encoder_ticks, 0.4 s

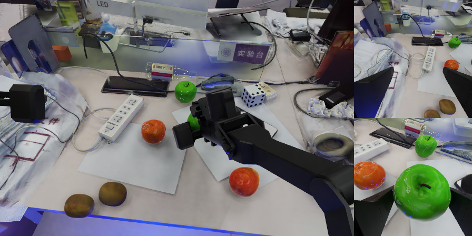R joints 27 115 78 -3 0 -1, 489 -61 91, 69 34 -64, 45 -89 2, 71. L joints -1 71 77 -45 0 -1, 358 302 289, 78 -1 -63, -1 -100 1, 86. Camera 67 -37 600, 65 6 -75, 10 -100 0
2356,3356,2937,2014,2053,2040,71,2039,2859,2929,1533,2045,2040,86

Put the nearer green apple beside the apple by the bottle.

2319,3543,3256,1882,2051,2038,31,2039,2859,2929,1533,2045,2040,86
